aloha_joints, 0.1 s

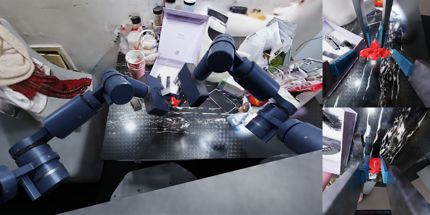R joints 141 -87 44 82 54 -100 -36, 480 -178 109, -2 34 -94, -100 -4 0, 19. L joints -122 -116 149 -62 -35 59 28, 480 -150 119, 2 -70 -71, -100 -4 0, 74. Torso joints 567. Base. Head -12 62. Camera 152 -16 705, 47 -12 -88, -21 -98 2
[-2.137, -2.027, 2.595, -1.074, -0.619, 1.026, 0.492, 0.80, 2.468, -1.525, 0.764, 1.439, 0.934, -1.748, -0.634, 0.21, 0.567, 0.000, 0.000, 0.000, -0.207, 1.083]

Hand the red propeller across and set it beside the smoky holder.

[-2.137, -2.030, 2.594, -1.064, -0.619, 1.022, 0.498, 0.81, 2.468, -1.525, 0.764, 1.439, 0.934, -1.748, -0.634, 0.14, 0.567, 0.000, 0.000, 0.000, -0.207, 1.081]
